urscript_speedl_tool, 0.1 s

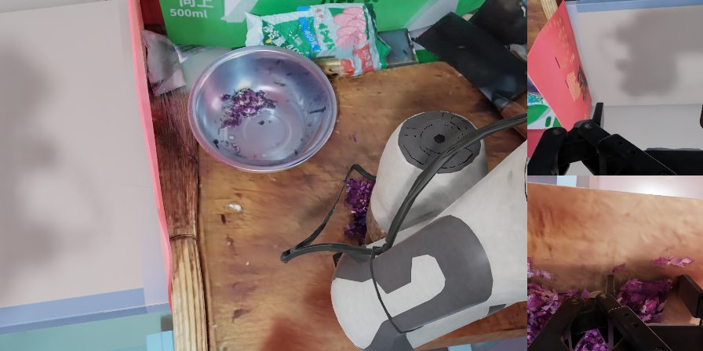R 147 959 364, -1 100 1, -97 0 -23, 63. L -302 566 249, -2 89 47, -100 2 -8, 87. Camera 969, 0 88 47, 100 0 0

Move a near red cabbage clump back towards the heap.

speedl(in_tool([0.000, 0.000, 0.000, 0.00, 0.00, 0.00]), a=5) # right
rq_move(75) # right
speedl(in_tool([0.000, 0.000, 0.000, 0.00, 0.00, 0.00]), a=5) # left
rq_move(1) # left
